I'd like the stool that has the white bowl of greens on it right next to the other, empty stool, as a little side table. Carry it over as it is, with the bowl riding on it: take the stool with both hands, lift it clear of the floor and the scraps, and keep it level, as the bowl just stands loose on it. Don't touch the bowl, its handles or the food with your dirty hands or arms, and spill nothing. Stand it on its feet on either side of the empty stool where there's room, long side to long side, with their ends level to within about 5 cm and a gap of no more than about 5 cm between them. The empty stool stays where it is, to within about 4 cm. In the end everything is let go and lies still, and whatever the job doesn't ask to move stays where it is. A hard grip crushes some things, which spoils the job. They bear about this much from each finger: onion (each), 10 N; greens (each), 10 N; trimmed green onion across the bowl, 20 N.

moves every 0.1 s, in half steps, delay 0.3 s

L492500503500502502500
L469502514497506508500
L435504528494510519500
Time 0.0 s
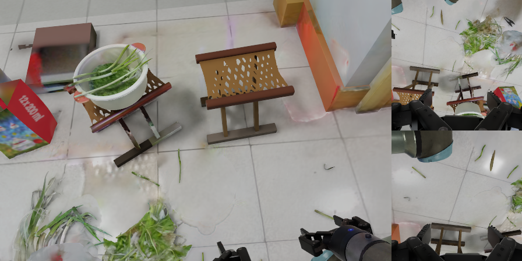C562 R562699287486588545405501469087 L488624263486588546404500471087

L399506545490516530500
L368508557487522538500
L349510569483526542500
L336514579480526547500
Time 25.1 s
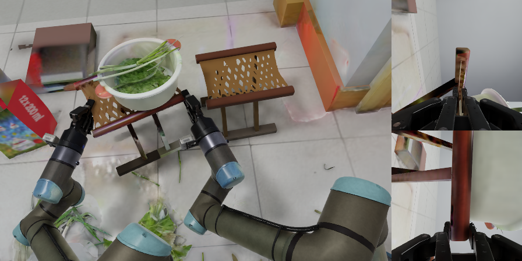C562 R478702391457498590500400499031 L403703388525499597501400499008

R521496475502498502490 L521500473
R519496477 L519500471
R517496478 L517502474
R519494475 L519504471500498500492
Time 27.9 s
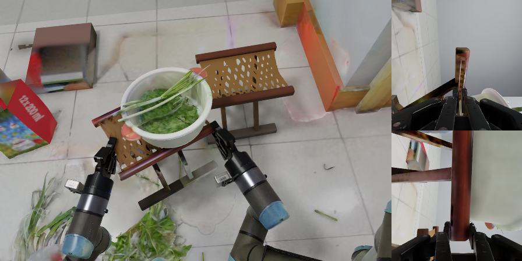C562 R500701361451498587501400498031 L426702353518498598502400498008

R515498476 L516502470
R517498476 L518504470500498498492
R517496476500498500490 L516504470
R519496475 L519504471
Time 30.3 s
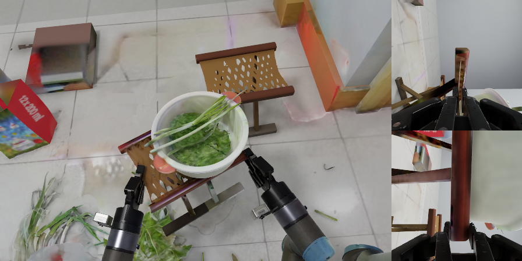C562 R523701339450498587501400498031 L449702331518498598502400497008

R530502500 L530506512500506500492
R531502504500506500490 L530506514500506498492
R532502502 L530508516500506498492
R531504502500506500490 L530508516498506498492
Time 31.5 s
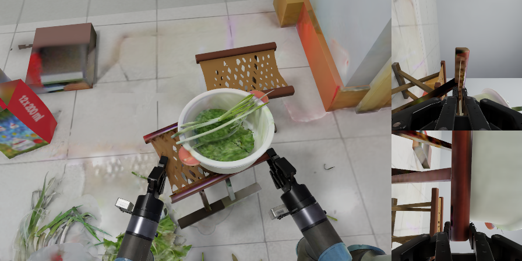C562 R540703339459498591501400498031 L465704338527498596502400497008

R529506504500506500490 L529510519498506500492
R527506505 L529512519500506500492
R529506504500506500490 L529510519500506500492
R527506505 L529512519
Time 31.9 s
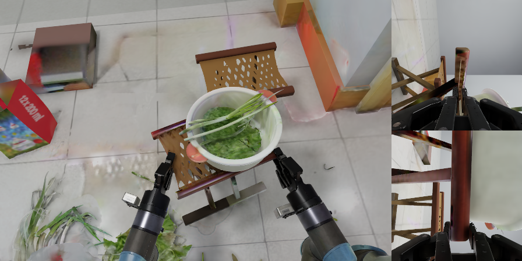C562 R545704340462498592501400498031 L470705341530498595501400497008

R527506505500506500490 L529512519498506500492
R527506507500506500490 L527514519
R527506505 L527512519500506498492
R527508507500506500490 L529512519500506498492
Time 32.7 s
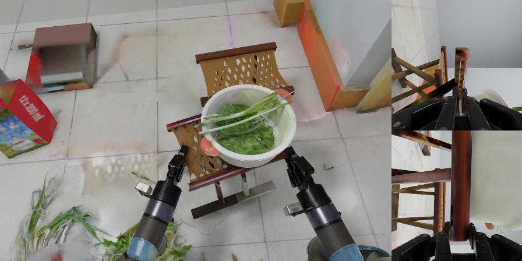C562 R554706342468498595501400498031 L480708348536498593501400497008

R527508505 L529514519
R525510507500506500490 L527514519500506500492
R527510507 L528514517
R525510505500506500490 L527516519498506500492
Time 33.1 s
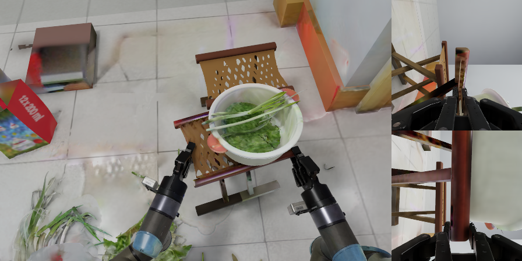C562 R559708343470498596501400498031 L485709351539498592501400497008

R527510505 L529516519498506498492
R525510505500506500490 L527516519500506498492
R525512507 L526518517500506498492
R525512505500506500490 L526518517
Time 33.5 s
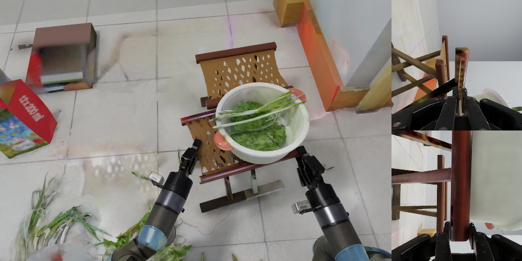C562 R564709344473498596501400498031 L490711354541498591501400497008

R525512507 L528518517498506500492
R525512505500506500490 L527516519
R525512507 L527518519498506500492
R525514505500506498490 L526520517
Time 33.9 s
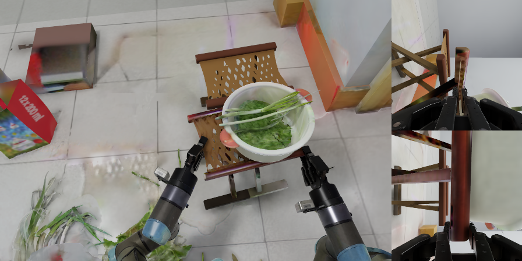C562 R568711345476498597501400498031 L495713357544498590500400497008

R523514505 L526520517500506500492
R521514503500506500490 L524520515
R519514504 L522518515
R517512504 L517516510498502500492
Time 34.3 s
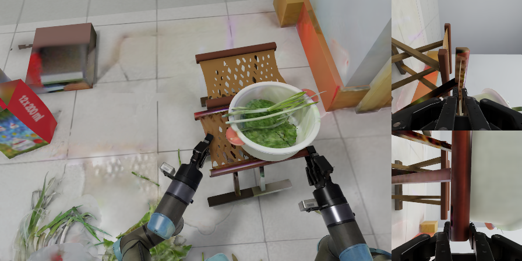C562 R573713346479498598501400498031 L499715360547498588501400498008

R513512504500502500490 L515516510498504500492
R508512503 L511518507
R510514503 L511522507
R510514503 L511520505
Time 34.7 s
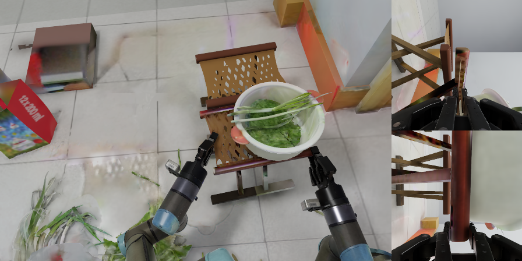C562 R576716346481498598501400498031 L503717363548498588501400497008

R508514503500502500490 L509520507500502498492
R506512501 L509516505
R506510501 L507516505
R506508501 L508514503
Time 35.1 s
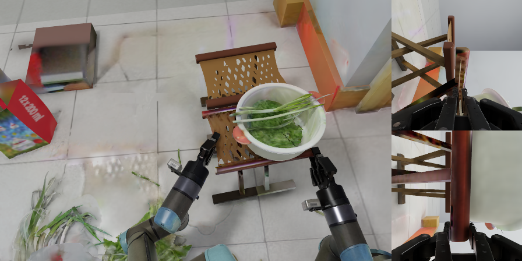C562 R577718347482498598501400498031 L505719364549498587501400497008

R504508501500502498490 L506516503
R504508501 L506512503500502500492
R504506501 L504512503
R504506501 L504512503
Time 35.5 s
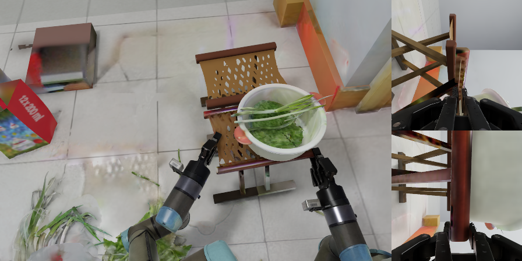C562 R578720347483498598501400498031 L506721364550498587500400497008

R504506501 L504512501
R504506500 L504510501
R502504500 L502510502
R502506500 L502510502
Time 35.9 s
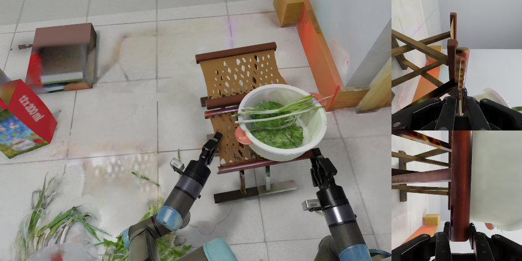C562 R579721347483498599500400498031 L506722365550497586500400497008

R500506502 L500512502
R500506500 L500512500
R500506500 L500512500
R500506500 L500512500
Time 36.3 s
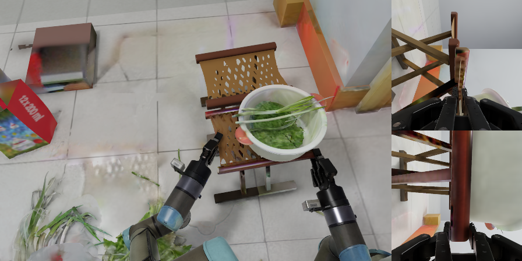C562 R579722347483498599500400498031 L507723365551497586500400497008

R500506502 L500512500
R500506500 L500512500
R500506500 L500512500
R500506500 L502512500
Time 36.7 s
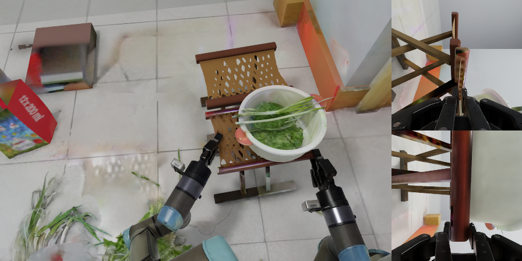C562 R579722347483498599500400498031 L507724365551497586501400497008

R500504502 L500510500
L500508500
L502508500
L502508500
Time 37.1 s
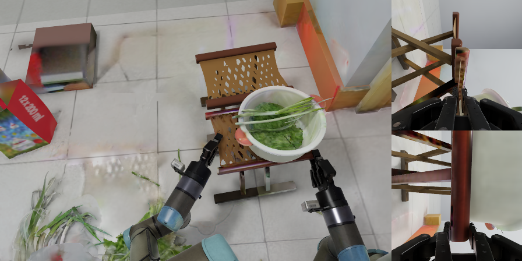C562 R579723347483498599500400498031 L507725365551497586501400497008

L502506500
hold
hold
hold
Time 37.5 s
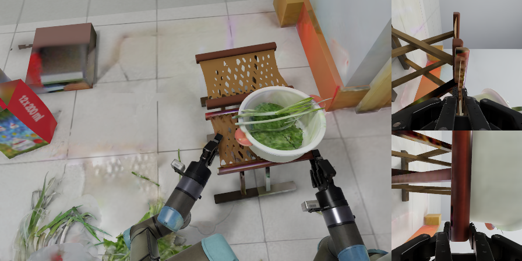C562 R579724347483498599500400498031 L507725365550498586500400497008

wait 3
R500500500500500500524 L500500500498502500527
R500500500500500500524 L500500500498502500527
R500500500500500500524 L500500500500500500527
R500500500500500500516 L496498500502498500515
hold
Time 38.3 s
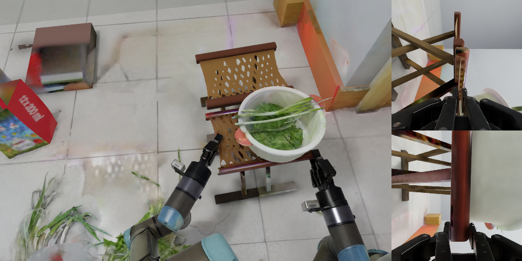C562 R579724347483498599500400498034 L507726365551498586500400498014

hold
hold
hold
hold
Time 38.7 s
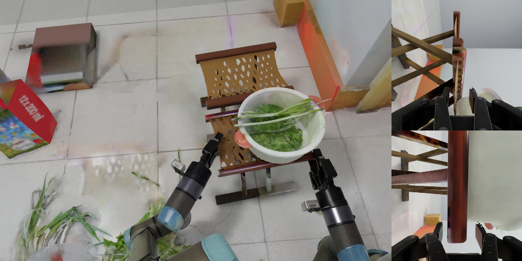C562 R579724347483498599500400498054 L507725365551498586500400497035

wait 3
R510500499 L491500493500500500540
R520500498 L480500486500500500540
R528500499 L473500479498500500540
R530500498500500502533 L475496477500500500537
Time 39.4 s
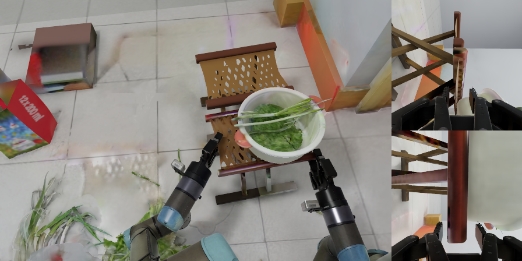C562 R579724347483498599500400498054 L507726365551498586500400497035

R530498498500500502533 L475496477500500500524
R528498499500500500532 L475496479500500500511
R526498499500500500519 L475496479
R526500499500500500505 L477496481
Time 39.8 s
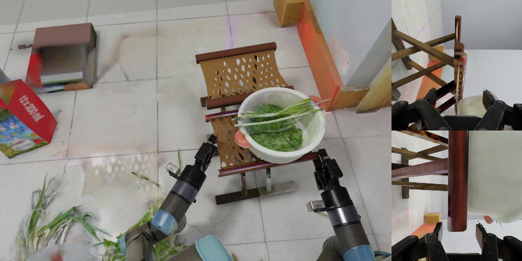C562 R584724347483498599500400498062 L502726362551498586500400498081

R524500499 L479496480
R520498500 L484496486
R516496500 L486494486
R516494498 L488494487
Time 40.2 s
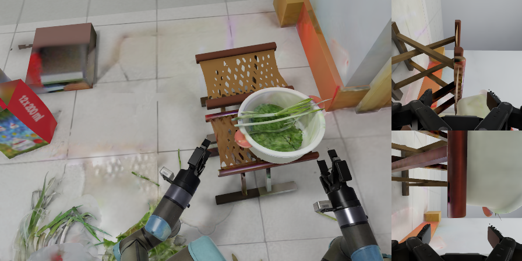C562 R588723347483498599500400498087 L498726359551498586500400498087

R516494498 L488492487
R514494498 L489492489
R512496501 L489492489
R510496501 L491494491
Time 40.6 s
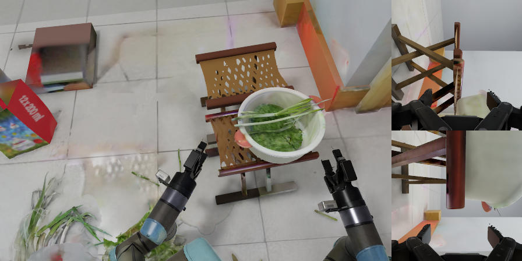C562 R592723347483498599500400498087 L495725356551498586500400498087

R512488501 L491486489
R512478501 L491476489
R514472500 L488470487
R510478499 L493478491
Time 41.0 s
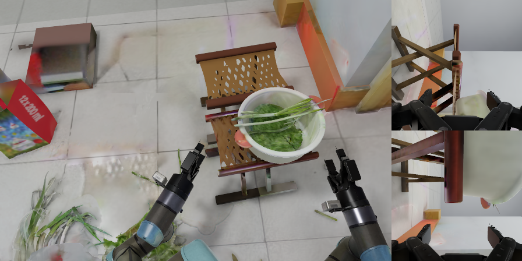C562 R594722346483498599500400498087 L492724355551498586500400498087

R506484499 L495484495
R502492500 L500492498
R502496502 L500494498
hold
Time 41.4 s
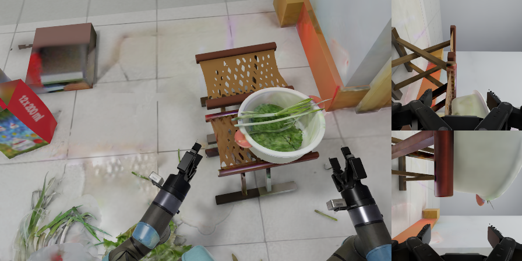C562 R596718346483498599500400498087 L491720353551498586500400498087

hold
hold
hold
hold
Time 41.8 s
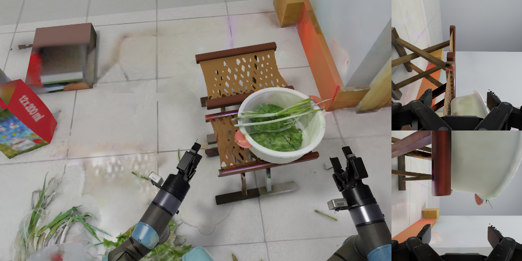C562 R596717346483498599500400498087 L490720353551498586500400498087

hold
hold
hold
hold
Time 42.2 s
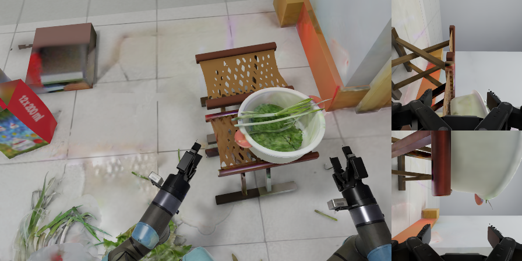C562 R596717346483498599501400498087 L491719353551498586500400498087

hold
hold
hold
hold
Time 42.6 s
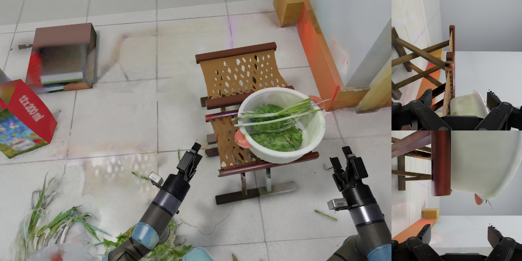C562 R596717346483498599501400498087 L491719353551498586500400498087

hold
hold
hold
hold
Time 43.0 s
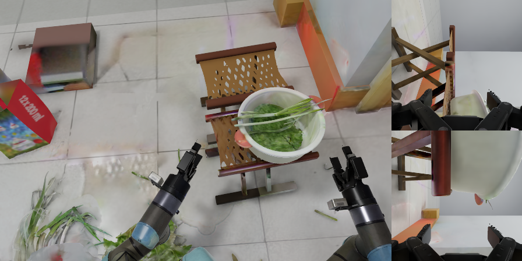C562 R596717346483498599501400498087 L491719353551498586500400498087

done
